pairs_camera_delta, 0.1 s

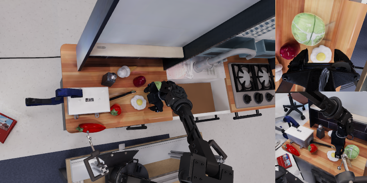R 47 25 743, -38 17 91, 29 96 -6, 52. Camera 800, 42 -18 -89

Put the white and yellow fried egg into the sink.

position x=-6 y=+2 z=+7 rotation rx=+0.2 ry=+0.0 rz=-1.5 grip=+1
